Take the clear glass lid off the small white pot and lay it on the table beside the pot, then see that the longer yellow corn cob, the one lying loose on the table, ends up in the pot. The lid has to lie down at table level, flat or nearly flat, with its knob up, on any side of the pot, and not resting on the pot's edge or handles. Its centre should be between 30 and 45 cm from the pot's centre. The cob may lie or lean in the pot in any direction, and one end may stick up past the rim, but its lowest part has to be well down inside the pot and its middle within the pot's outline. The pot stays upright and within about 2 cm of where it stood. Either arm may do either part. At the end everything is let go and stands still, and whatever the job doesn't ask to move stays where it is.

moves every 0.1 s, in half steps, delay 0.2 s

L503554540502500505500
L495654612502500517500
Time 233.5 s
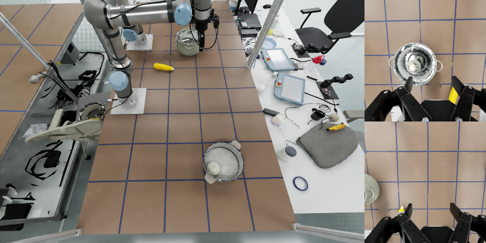C561 R527660469503600498503498400088 L517669574510599499502499400088

L485704647501500523500
L483682630500500521500
L482630593500500516500
L487576552500500509500
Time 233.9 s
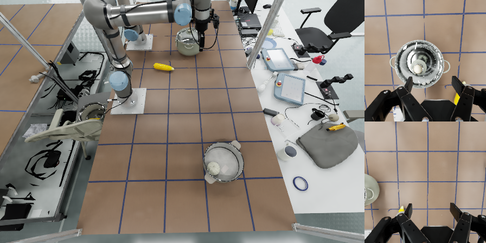C561 R527660469503600498503498400088 L517686586504600500502500400088

L493538526
L498518512
L499508506
L501504503
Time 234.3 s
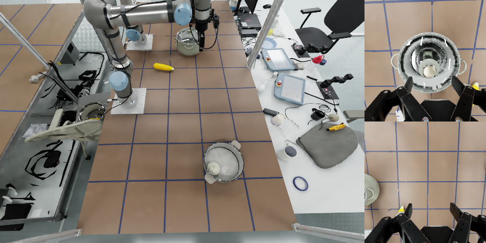C561 R527660469503600498503498400088 L515695592500600500502500400088

hold
hold
hold
hold
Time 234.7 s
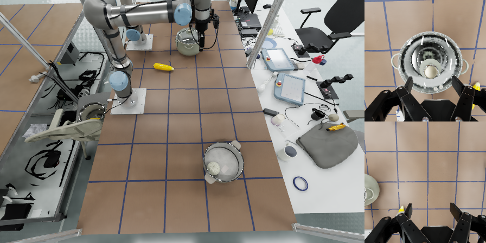C561 R527660469503600498503498400088 L515695593500600500502500400088

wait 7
R498512512
R487542543500504500500
R470590591502508501500
R441646643502514501500
R401698690503518502500
R412668659502514501500
R370698677503518504500
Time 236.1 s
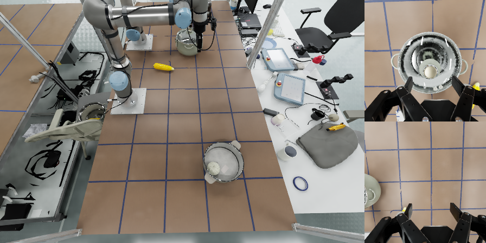C561 R523671481503600499499499400088 L515695593500600500502500400088

R394646629501512503500
R349678645501516503500
R378636608501512503500
R330668621501516503500
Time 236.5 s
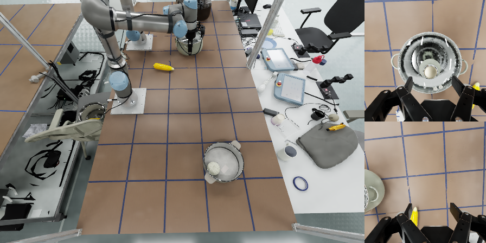C561 R510693500502600500493500400088 L515695593500600500502500400088

R364628589502512501500
R318652593502516501500
R285664586501518503500
R320632565501514503500
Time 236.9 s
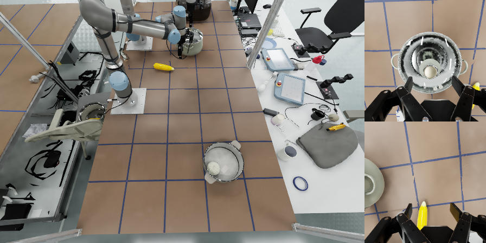C561 R492711513501600500487500401088 L515695593500600500502500400088

R308630553499514502500
R323614534499512502500
R350592522500510500500
R393566511500508500500
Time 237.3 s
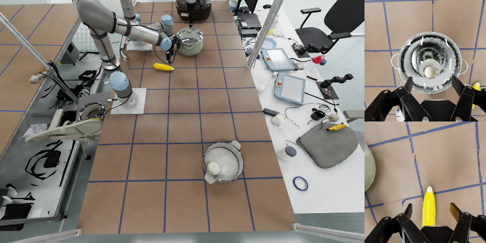C561 R469727521500600500481500402088 L515695593500600500502500400088

R433540506
R464520503
R481510501
R491504500
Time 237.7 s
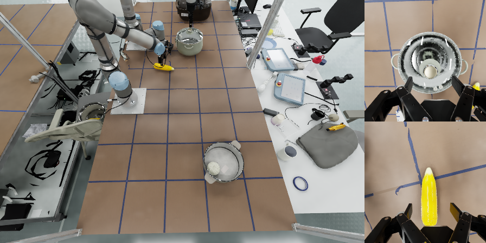C561 R457734523500600500478500402088 L515695593500600500502500400088

R496502500
hold
hold
hold
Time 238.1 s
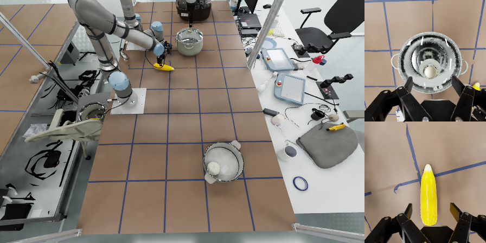C561 R455735523500600500477500403088 L515695593500600500502500400088

hold
R501510503 L500512500
R500522504 L500522500
R500534504 L499534502
R497542505 L497542501
R498546503500498500500 L497546501
R496548503 L497548501
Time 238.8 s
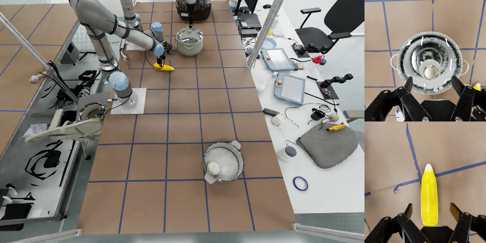C561 R455738523500600500478500403088 L515698593500600500502500400088

R497550501 L500550500
R498550499 L500550500
R498544499499498502460 L500544500500500500460
R500538500499498502460 L500538500500500500460
